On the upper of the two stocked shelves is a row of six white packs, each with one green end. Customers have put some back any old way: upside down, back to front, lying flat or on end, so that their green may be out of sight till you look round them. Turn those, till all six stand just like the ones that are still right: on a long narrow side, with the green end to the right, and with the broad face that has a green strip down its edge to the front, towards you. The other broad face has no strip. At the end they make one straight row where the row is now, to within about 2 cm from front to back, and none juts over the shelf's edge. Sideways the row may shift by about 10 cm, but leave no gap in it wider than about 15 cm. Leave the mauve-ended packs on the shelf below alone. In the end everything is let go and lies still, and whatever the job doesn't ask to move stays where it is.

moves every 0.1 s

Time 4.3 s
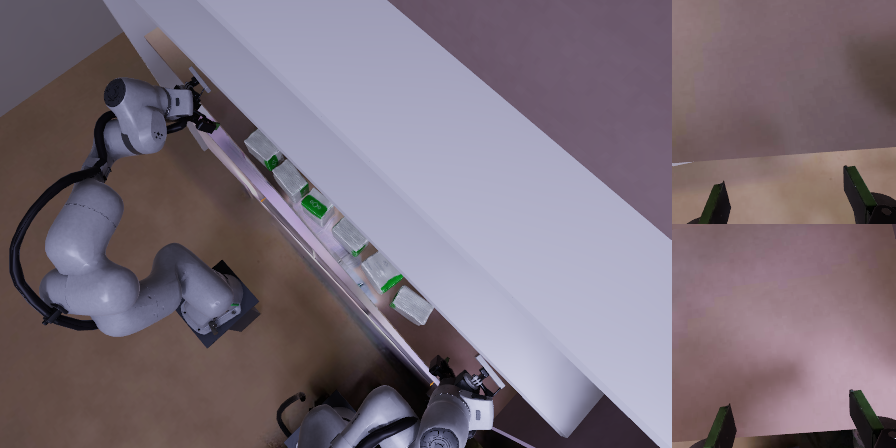C574 R578794236536587532568499427088e458752146 L402798421536588532569498427088e367733280

R491494510502496498500
R482487520504492495500
R482488519504494496500
R482493517503494497500
R481494521503491498500
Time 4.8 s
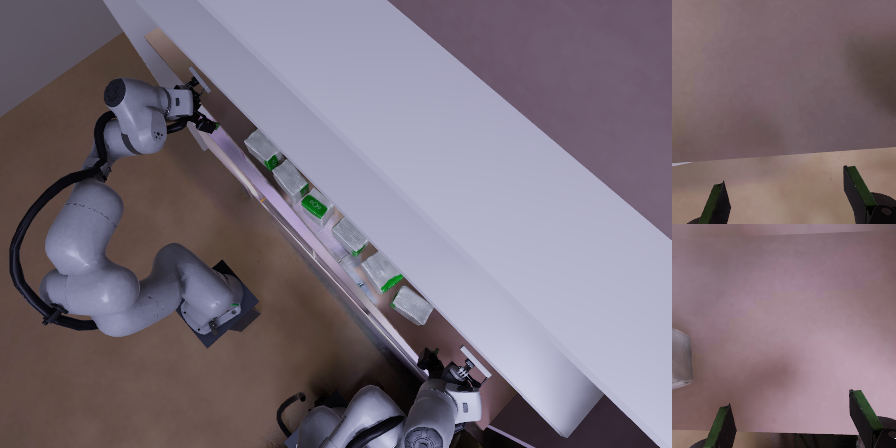C574 R572791243538584539575497434088e457756141 L402798421536588532569498427088e367733280

R473490528505489497500
R482494517504493498500
R483496516504493498500
R480496520504490499500
R471493527505488499500
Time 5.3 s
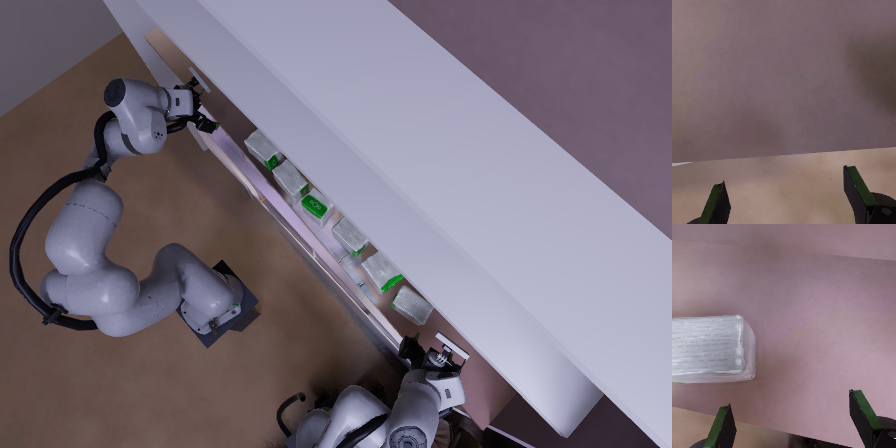C574 R560787255532579552586499449088e462760133 L402798421536588532569498427088e367733280

R481496517503493499500
R484497517503493499500
R480496520504490499500
R471494528505487500500
R482497517503492500500
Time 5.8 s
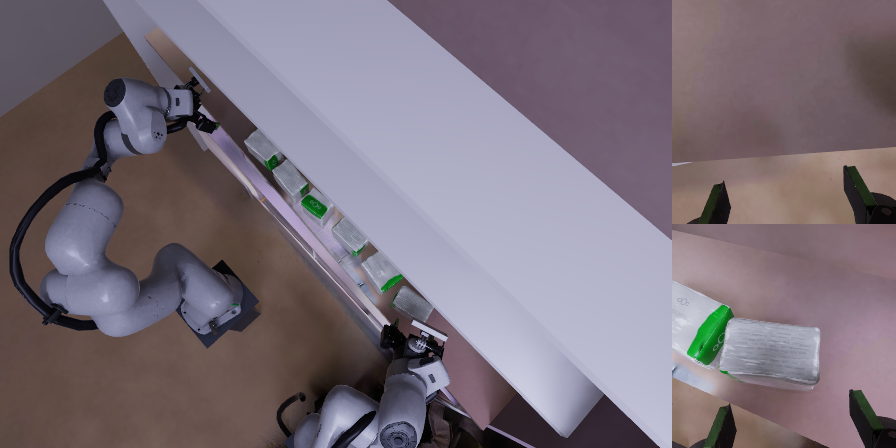C574 R548784266523575562594500465088e471761127 L402798421536588532569498427088e367733280

R485498517503493500500
R482497521504490499500
R473496527505487500500
R475497527505486500500
R478497526506485500500
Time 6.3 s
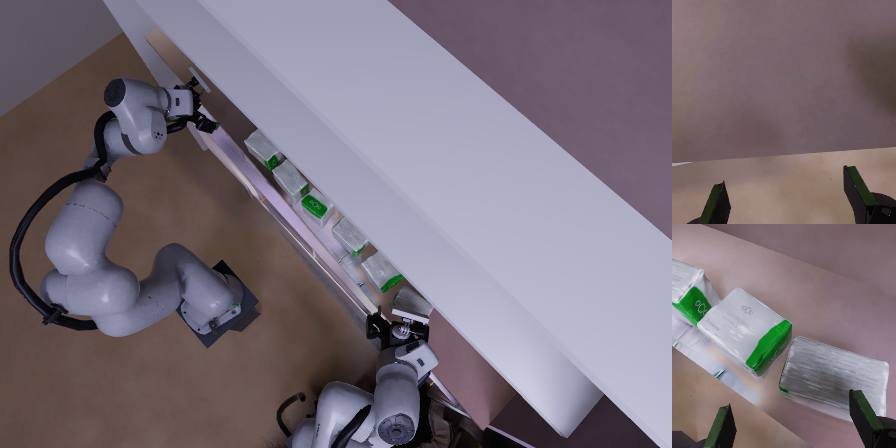C574 R537783277510570570599501485088e483758124 L402798421536588532569498427088e367733280

R483498521505489500500
R484499521505487500500
R485499523505484500500
R486501527506480502500
R491502526506481501500
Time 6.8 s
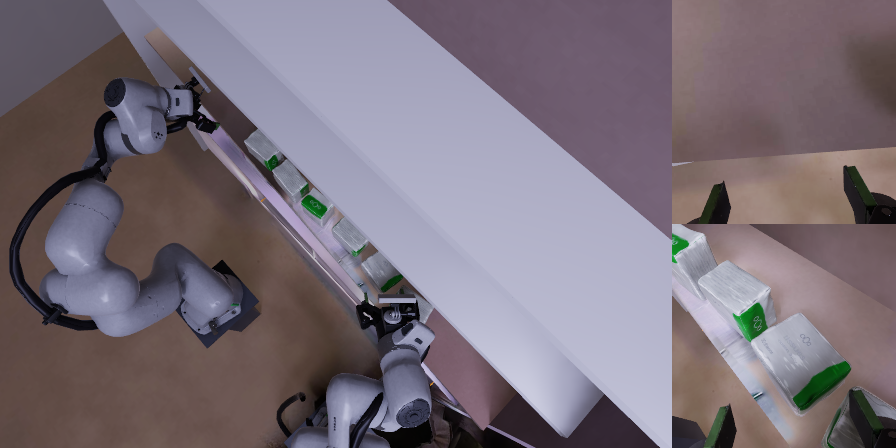C574 R529783287491565576599501510088e500752126 L402798421536588532569498427088e367733280

R500503519506481501500
R504504515506481501500
R508505514506482502500
R507505512505484501500
R506504509504488501500
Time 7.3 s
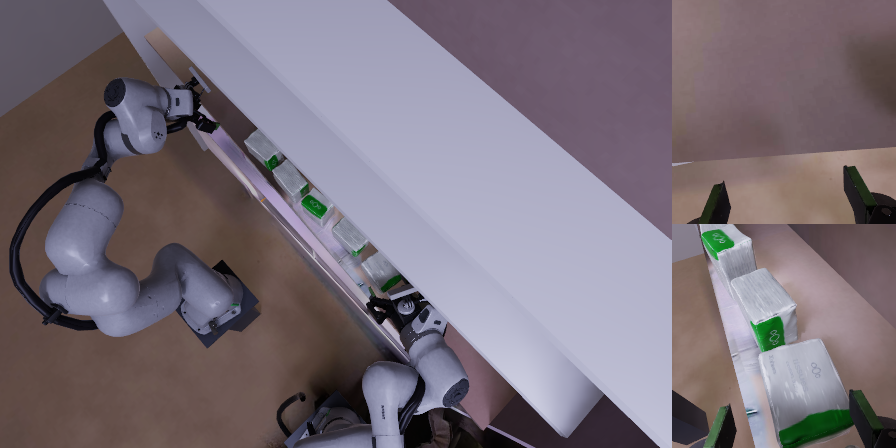C574 R531786295465556575590499543088e526750132 L402798421536588532569498427088e367733280

R504503507502492501500
R502504506502494500500e512498509
R501505506501494500500
R502504506501494501500
R502503506502494501500
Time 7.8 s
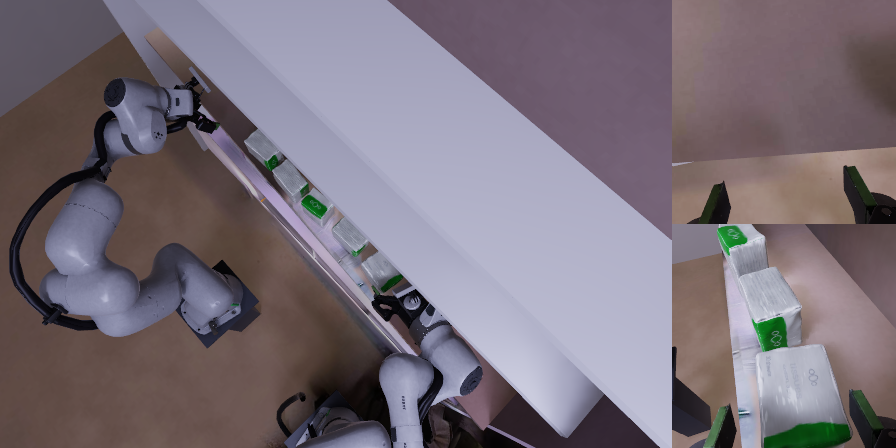C574 R532788298456554572585498553088e533750136 L402798421536588532569498427088e367733280

R502503507502495501500
R501502504
R501500502
hold
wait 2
R499506505
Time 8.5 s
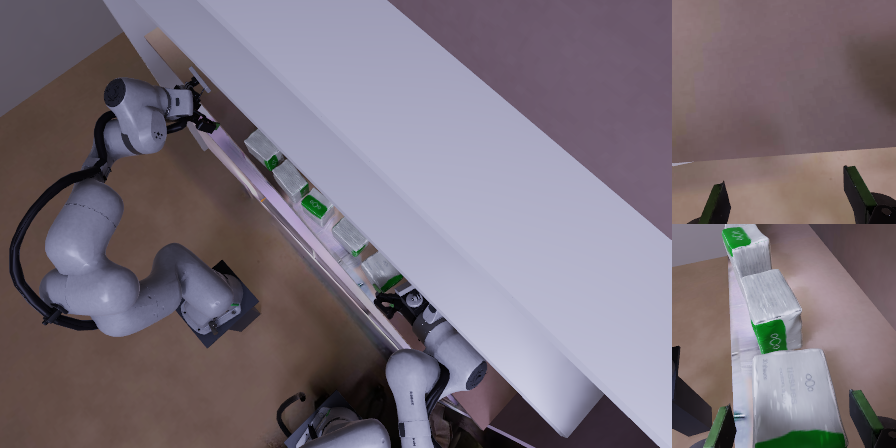C574 R532789299453553571583499556088e537750138 L402798421536588532569498427088e367733280

R498512509501499501500
R495515514
R493513515501499502500
R493510512
R495509511
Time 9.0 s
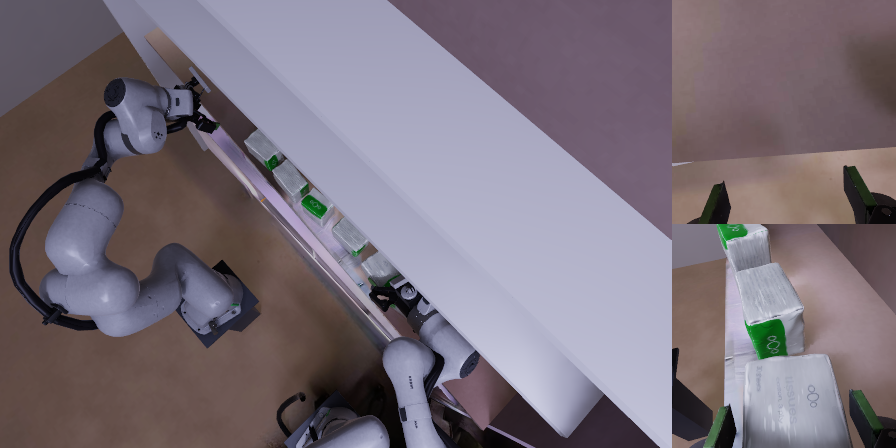C574 R529796305451552570582500557088e542749144 L402798421536588532569498427088e366733280

R497505507501501501460
R498503504500501501460
R500500501500500500460 L507496487499504499500
R500499500500500500460 L514492474497507497500
R500500500500500500460 L513491475498506497500
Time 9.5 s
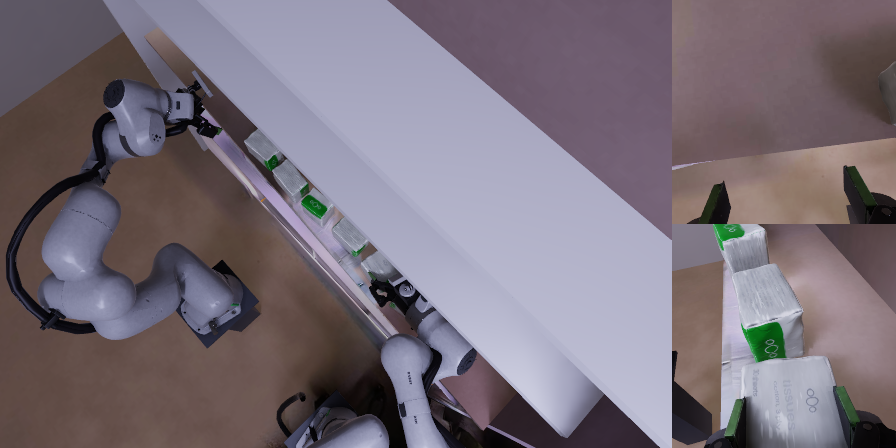C574 R528797306451551571583500557068e543749145 L406796415540587528564495424088e364735277

R500499500500500500460 L510493477498506497500
R500499500500500500460 L514494473497508498500
L518490466496509496500
L511491477498506497500
R496494498501499499490 L512494478498506497500
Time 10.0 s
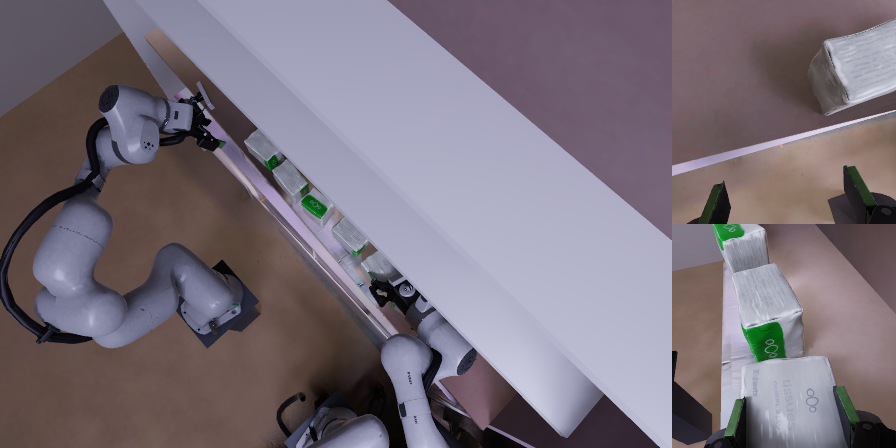C574 R528796306451551571582500557068e543749145 L412793402547586518554488417088e359740271

R493490496502498498490 L516493474498508498500
R491488494502497497490 L518489467497509497500
R494492495 L510492477498506497500
R487491492502496496490 L511494478498506497500
R480487488504494494490 L516493473497508497500
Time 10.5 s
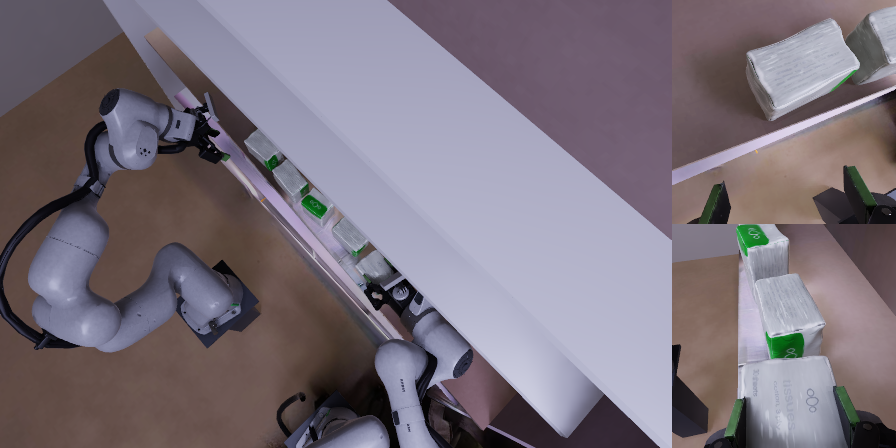C574 R524793304451552570580494560068e541749143 L418789391552585510543483411088e356743268

R475485483505493493490 L518490466496509497500
R485490487503496496490 L511492477498506498500
R484491489503495496490 L512493478498506497500
R480489489504494494490 L516493473497507496500
R474486485505493493490 L518490467497509496500
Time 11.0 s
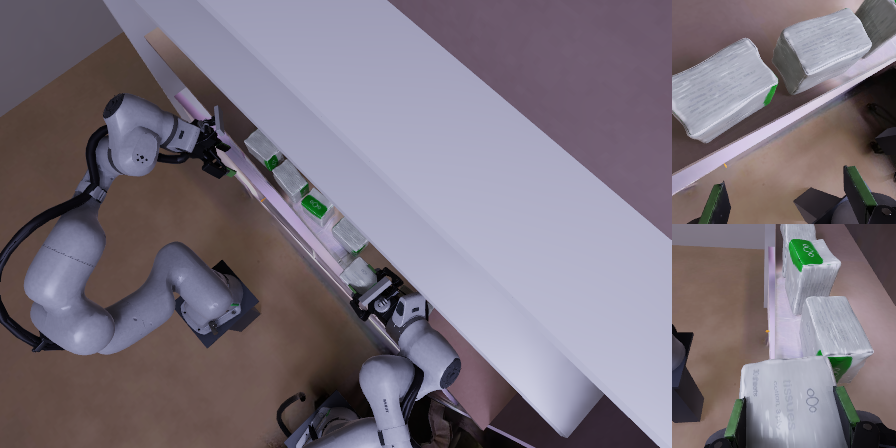C574 R512786297448552568570480569068e539754135 L427785375558581496528476407088e351748265

R483492488504495495490 L511493478498506498500
R486493490504495495490 L512494478498506498500
R483490492504494493490 L515493473497508497500
R477487489505493492490 L518490466497509496500
R485490492503495495490 L511493478498506497500
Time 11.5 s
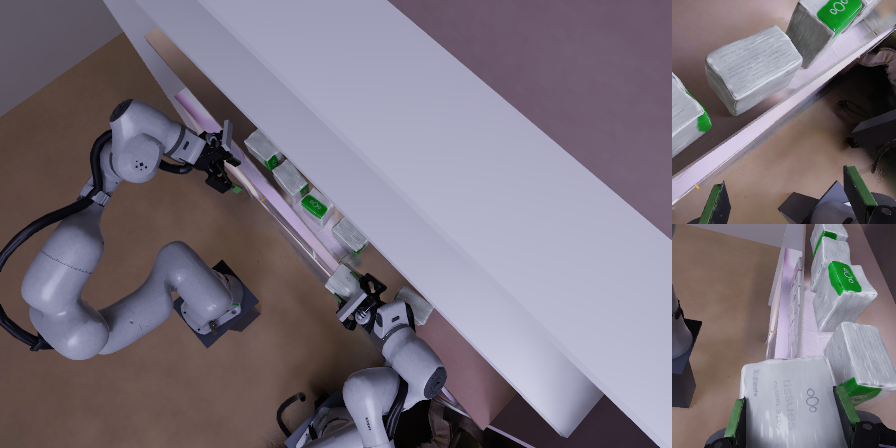C574 R503782291448554566559467574068e538758131 L434781362561578485514471405088e347752264

R489491494503495495490 L511494478498506498500
R487489495504494493490 L515493473497508497500
R481486494505493492490 L519491466496509496500
R487490495504495496490 L512495478498506497500
R490491497503496495490 L512495478498506498500
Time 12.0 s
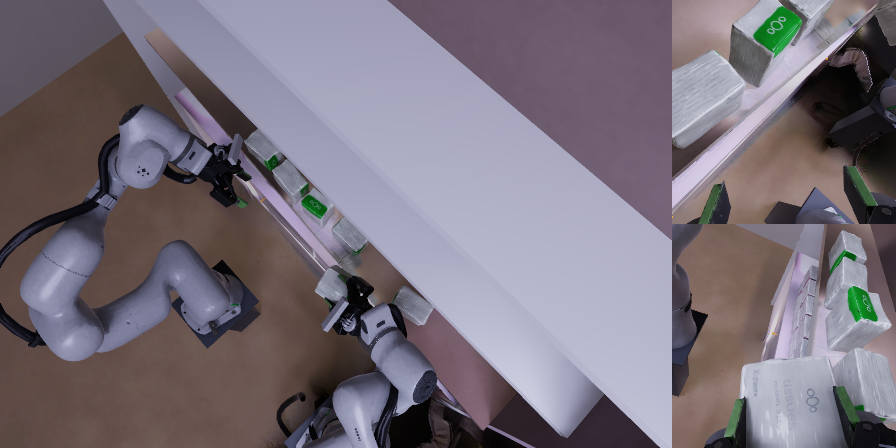C574 R497778289448555565548456576068e539760130 L441778350562574473500466406088e344755265

R489489498504494493490 L515492473497508497500
R485486498505493492490 L519491466496510496500
R491490500504495495490 L512494479498506497500
R492491500503496495490 L512494479498506498500
R491488500504495493490 L514491474498508497500
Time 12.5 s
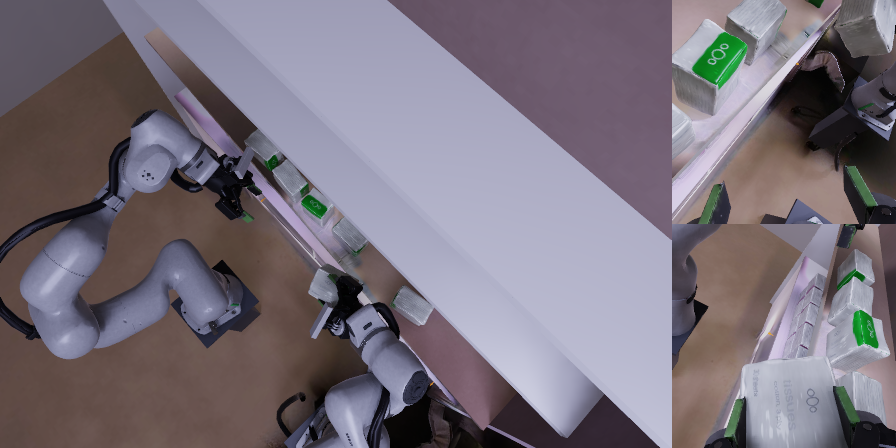C574 R491773288448557564535446577068e540759131 L448774337561569461485462409088e341756268

R488485501505494491490 L519490467497510496500
R492490502503496494490 L513493479498506497500
R493491502503496494490 L511491479497506498500
R492487501504494493490 L513486475497507497500
R488484500504494492490 L517483469497510496500
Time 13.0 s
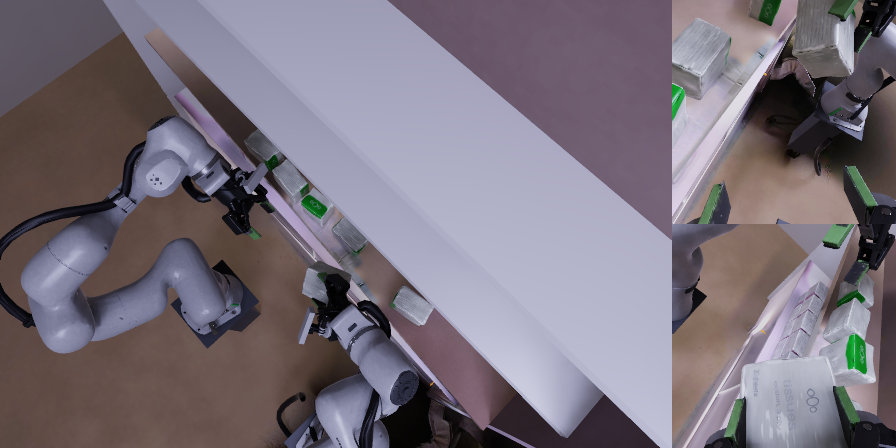C574 R487768288450560563519437575068e540757133 L456769323558563449470459414088e339756272

R492489501503496494490 L512488481498506497500
R493489501503496493490 L511486483498506498500
R492486499504495492490 L512480480498507497500
R488482498504495491490 L515475474497510497500
R492488500503497494490 L511483484498506498500
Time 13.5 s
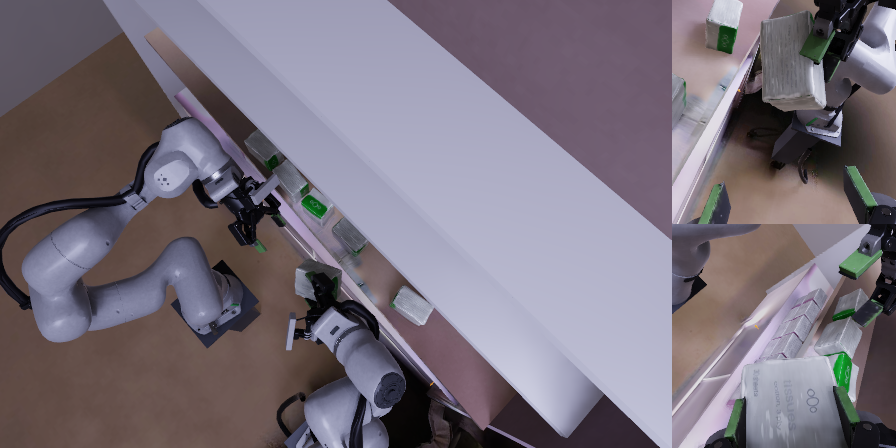C574 R482762287454562563504431572068e540755136 L463760312554558439456457421088e338754279

R493488499503497494490 L508481486498506498500
R492485498504496493490 L507477485498506497500
R490483497504496493490 L508475484498506498500
R493488499503497494490 L508481489498505499500
R496492500502498496490 L504488492499503499500
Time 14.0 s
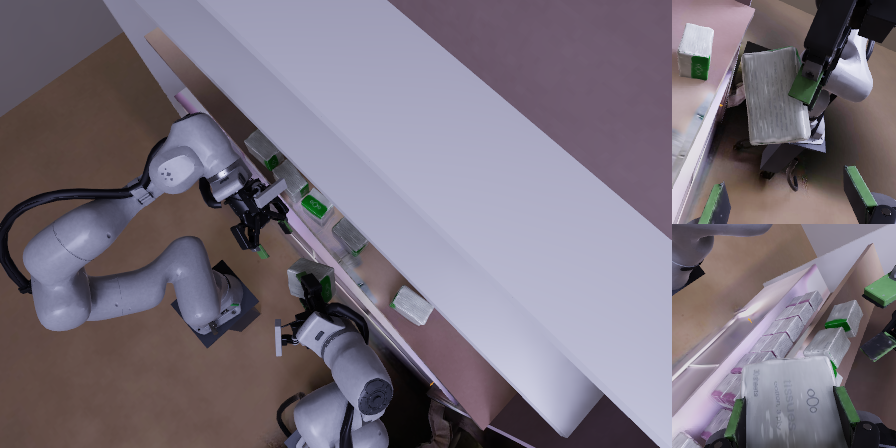C574 R478756286457564564493427568068e539753137 L466750306550554432447457427088e340750286

R490484497504496492490 L507486487499504498500
R485475494506494488490 L511481480498506498500
R488480496504496492490 L510486485498504499500
R498493500 L505496496
R503501502 L498500502
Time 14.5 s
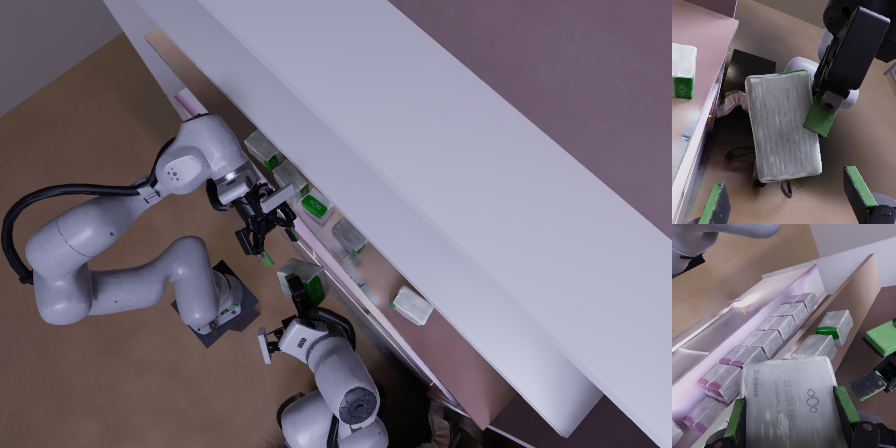C574 R474750285461565565480425563068e538752138 L470745301548551429443456430088e342748289

L497500500
R499497500
R500498500
hold
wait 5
L503505492501499500500
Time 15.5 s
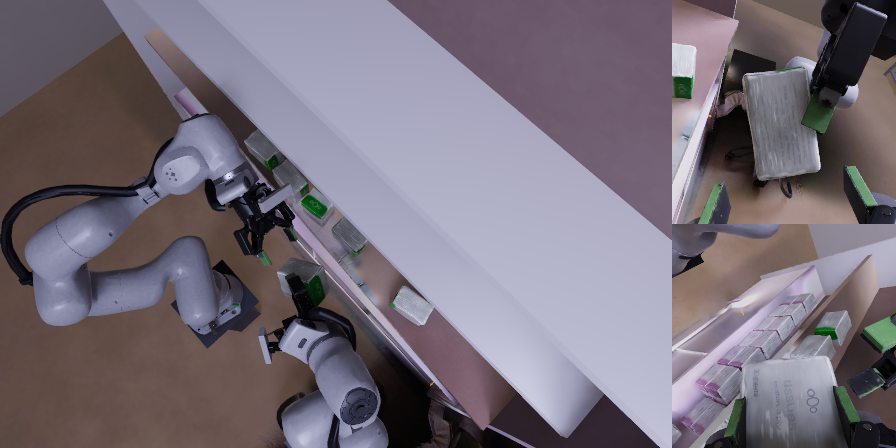C574 R474750285461565566480425563068e539752138 L469745300548551429443457430088e341749288

L505510485501498501500
L505509486
L505507491
L506505493
L508507490
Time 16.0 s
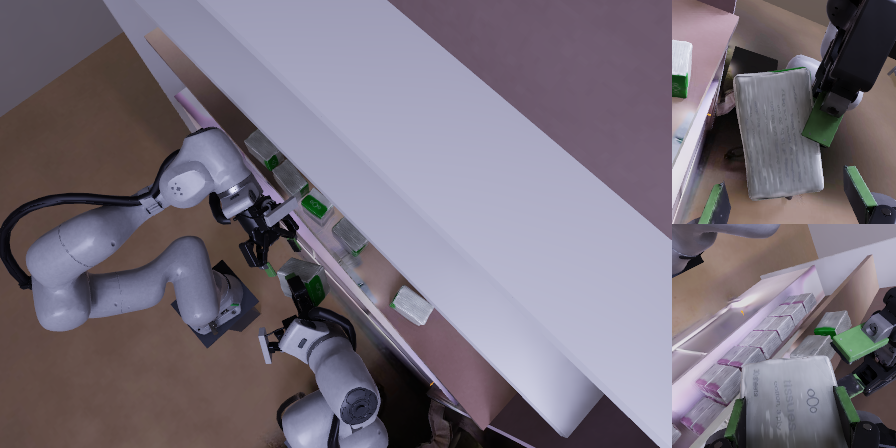C574 R474750285461565566480425563068e539752138 L471749295548552430444456429088e340750286

L505504493
L503503495
L503503495
L505504494
L504503495
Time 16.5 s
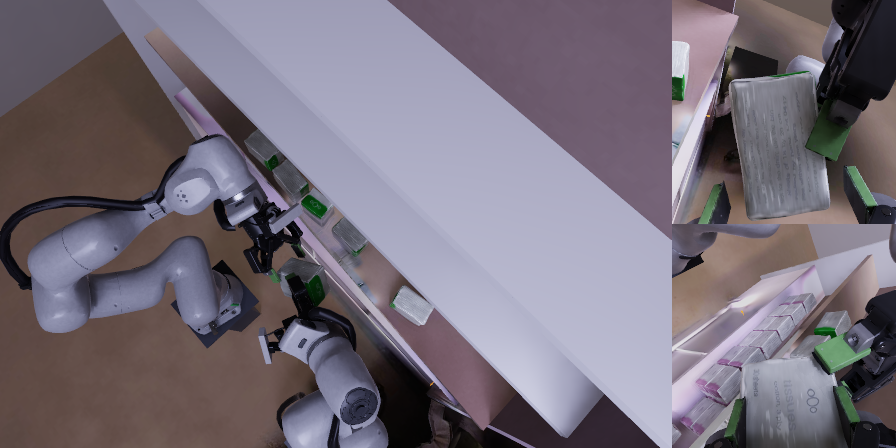C574 R474750285461565566480425563068e539752138 L474751292548552430444456429088e340750285

L502502497500499500460
L501501498500500500460
L501500498500500500460
L501500499500500500460
R500499500500500500520 L501500499500499500460
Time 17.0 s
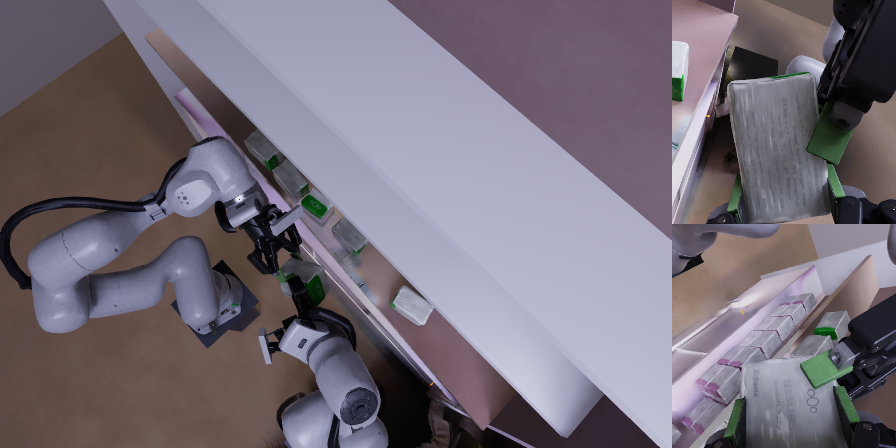C574 R474750285461565566480425563068e539752138 L474752292548553430445457429055e340750285

R501498499500500500520 L501500499500500500460
R500498500500500500520 L501500499500500500460
R500499499500500500513 L501500500500500500460
L500500501500500500460
R500502499 L500499501
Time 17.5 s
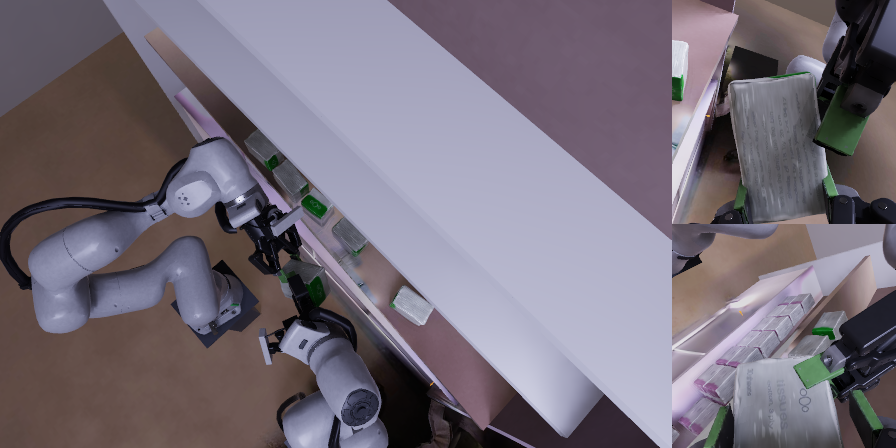C574 R474749285461564566480424562087e539752137 L474752291548553430445456429051e340750285

R500502499
R500502499
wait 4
R504495495
R507489489
R509485484
R508485484
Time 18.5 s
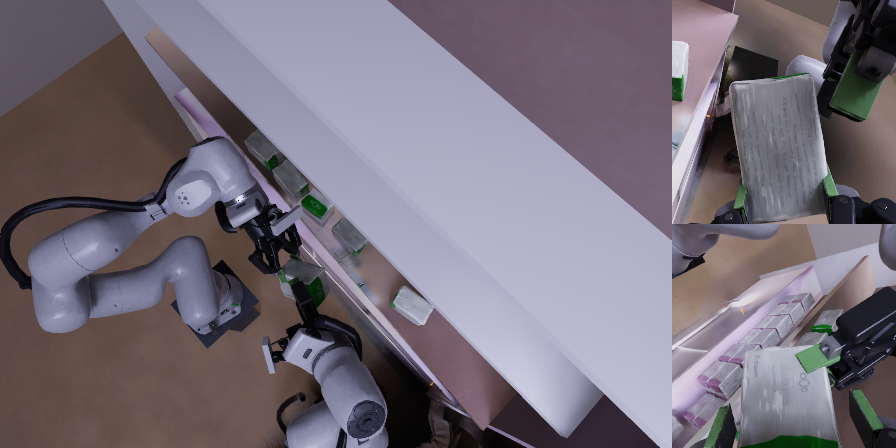C574 R477745280461564566480424562087e540755135 L474752291548553430445456429051e341750285

R504492492 L507503506507499499490
R501497498 L514505512513499498490
R499501502 L523514509517500498490
L526523503517501498490
L519520500512500498490
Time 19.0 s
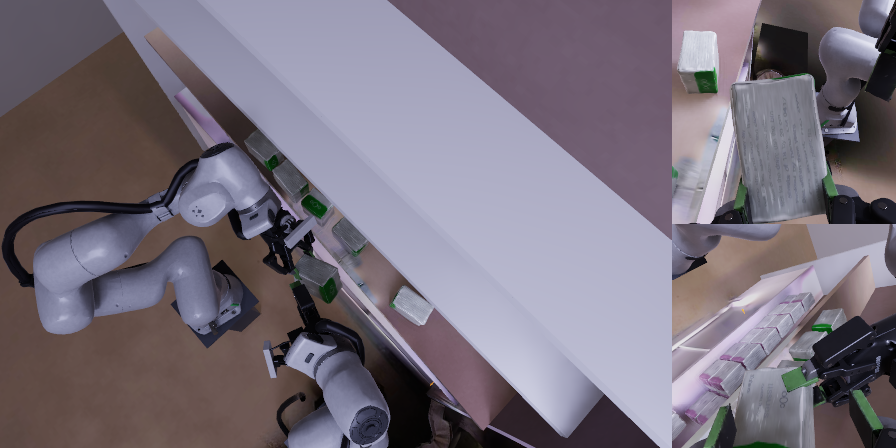C574 R478744279461564566480424562087e540755135 L483758295549566444443476421051e345746284

L516520499511500498490
L516524500513502498490
L518526499513501498490
R499491495 L521524500512501498490
R498483490 L521524503514502498490
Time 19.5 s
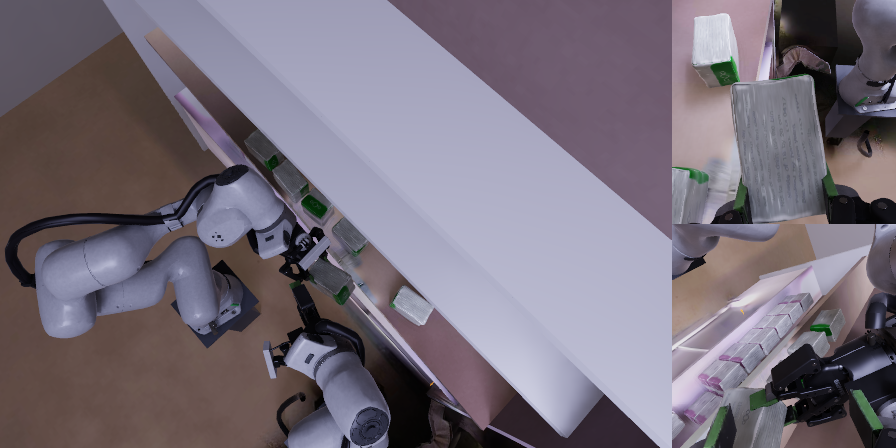C574 R478741278461564566480424562087e539755135 L491769295550576458440496420051e348744283

R498482488 L520523502513501499490
R495481488 L523521504512501498490
R492478488 L524520508514502497490
R491478487 L524520507513502498490
R494483490 L526519508512502498490
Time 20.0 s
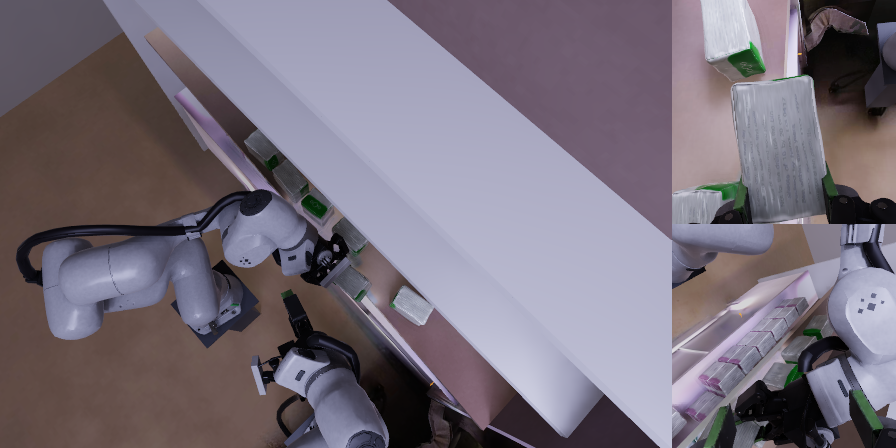C574 R475731272461564566480424562087e538754135 L503780297551582474436515424051e355739282

R496486493 L526516511513502498490
R497486493 L526516512513501498490
R498493495 L527517511513502498490
R499499498 L527516513513502498490
L524515512511501499490
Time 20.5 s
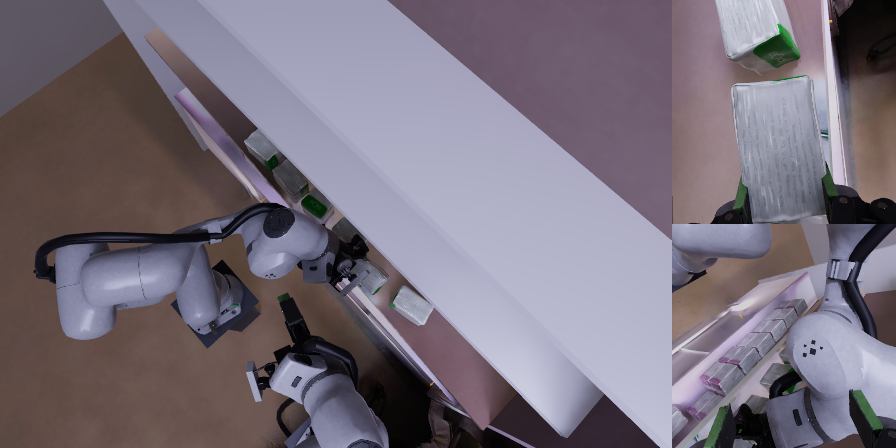C574 R474727270461564566480424562087e537753135 L516789303552585491434533433051e365733282

L520515509509501499490
L515514508507501499490
L510514506505500499490
L507513505504500499490
L501507502
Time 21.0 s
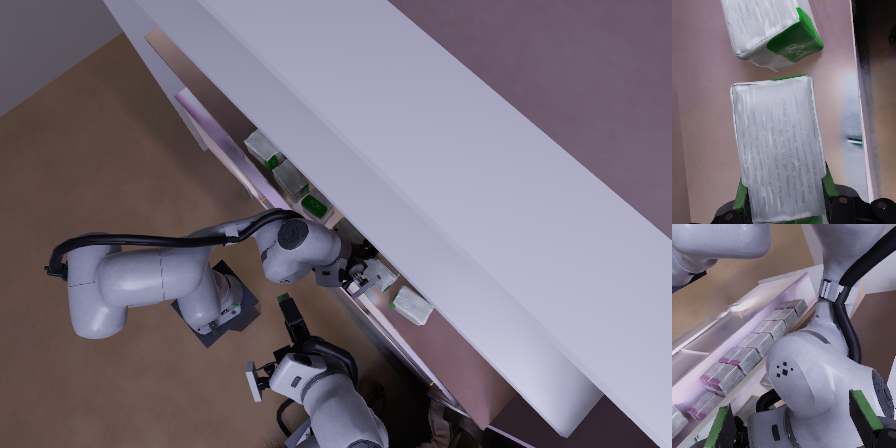C574 R474727270461564566480424562087e538753135 L523794305554584498433540437051e373730283

L498506502
L502504504500500500537
L505504507500500500537
L508504510500500500537
L508503510500500501530
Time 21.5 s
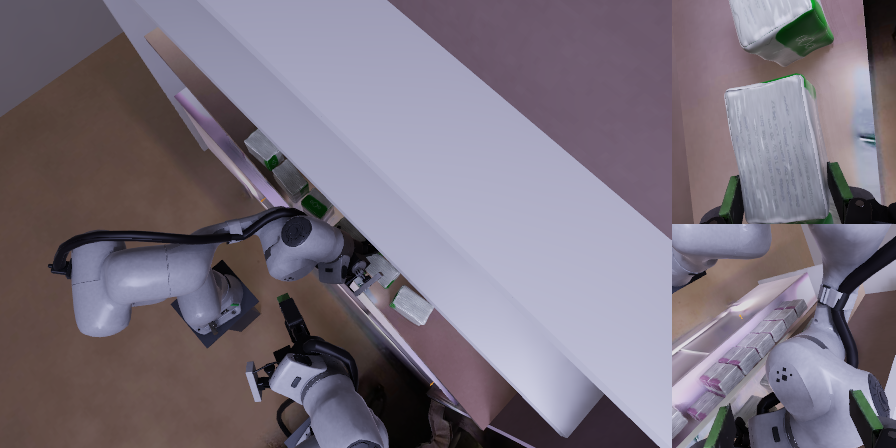C574 R474727270461564566480424562087e538753135 L525796308554584498433541437071e375730284

L507502509500500501521
L506503509501500500513
L496490505
L486476501
L484478499
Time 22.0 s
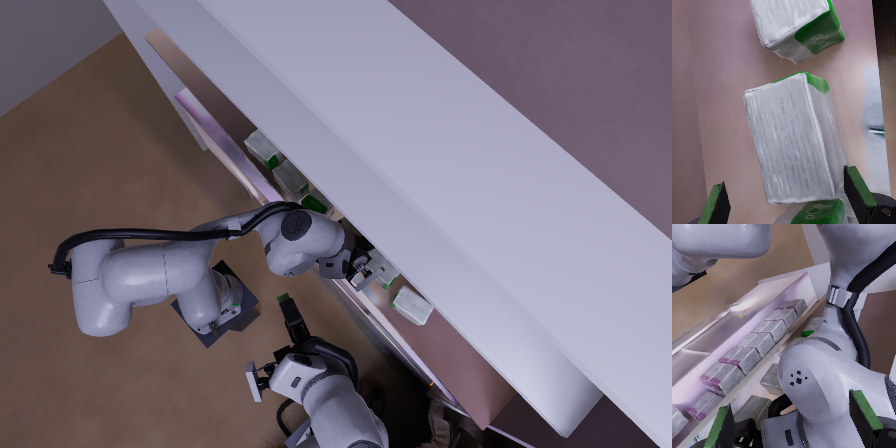C574 R474727270461564566480424562087e538753135 L524789310554584498433541438088e374730284

L480486506498499500500
L478491513496500498500
L472485514496501497500
L469491514494501496500
L472501518493501495500
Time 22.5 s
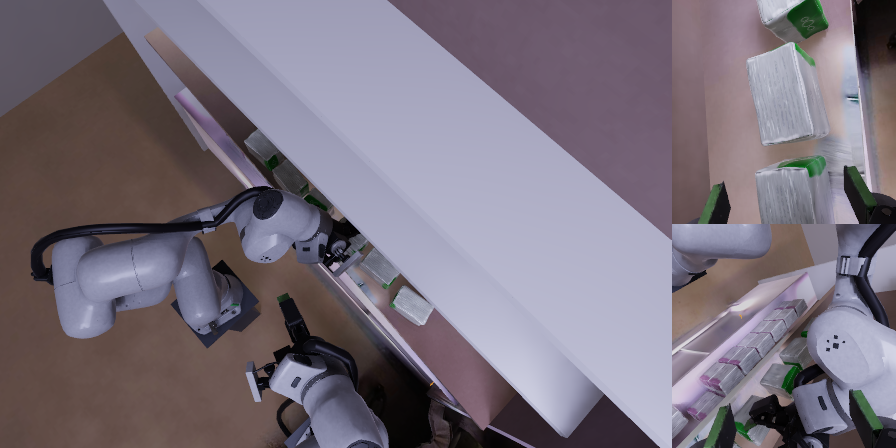C574 R474727270461564566480424562087e538753135 L513783316558581492435540435088e362735283

L471506523493502494500
L480503514496501496500
L480502512495501497500
L478502517492501496500
L470502524490501493500
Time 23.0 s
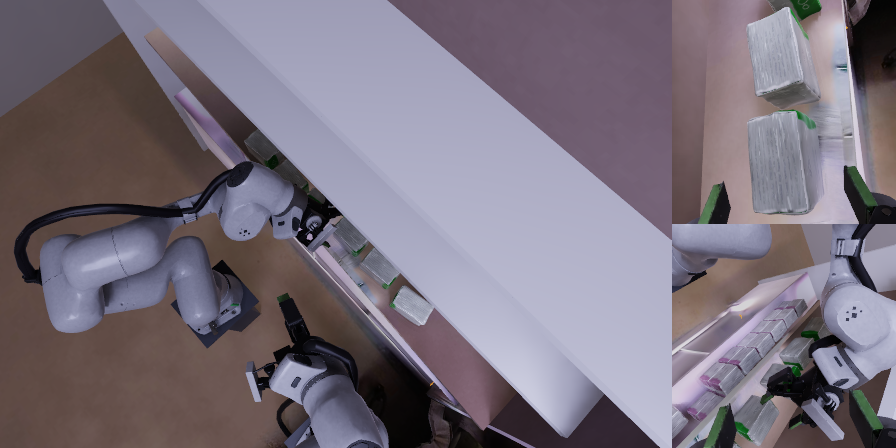C574 R474727270461564566480424562087e538753135 L502783325563575483437537431088e353740285

L479502513494501495500
L482501511493502496500
L480500517489502496500
L476499521488502494500
L476497517487502494500
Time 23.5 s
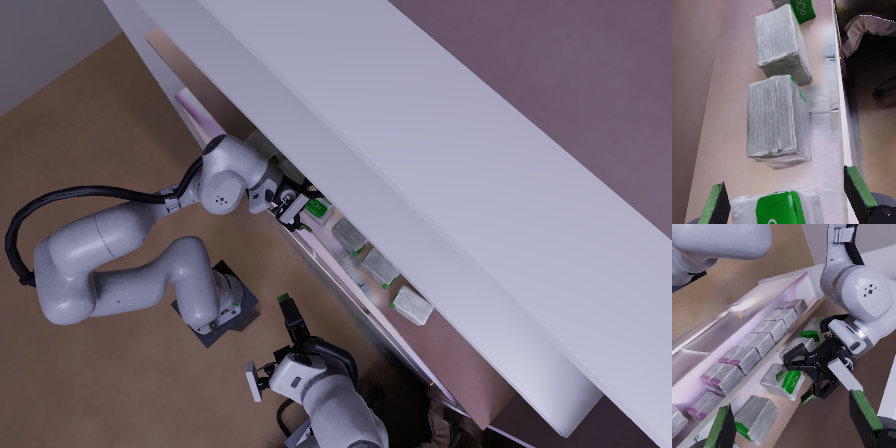C574 R474727270461564566480424562087e538753135 L490782335571563468440530426088e344746289

L477496516485502494500
L475496522482504493500
L477495522481504494500
L485499522484504497500
L491502522488503499500
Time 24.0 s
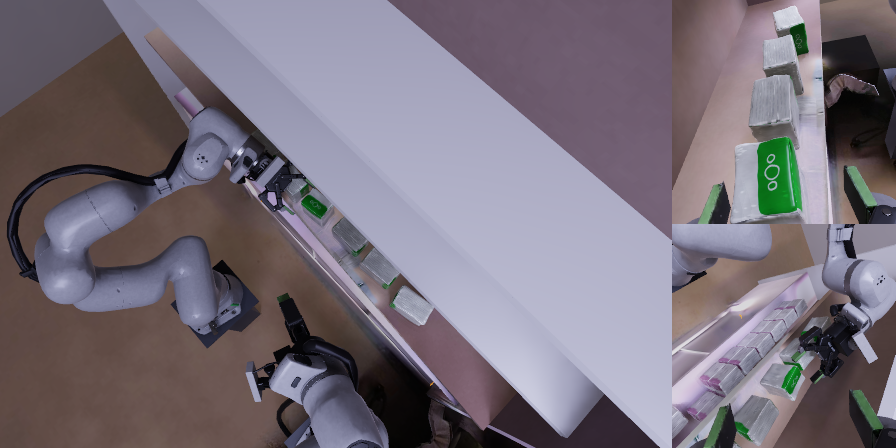C574 R474727270461564566480424562087e538753135 L479781346573544448438512422088e343747297

L494503518491502499500
L494502513493502499500
L496504510495502500500
L500505508496502501500
L503506506497501501500
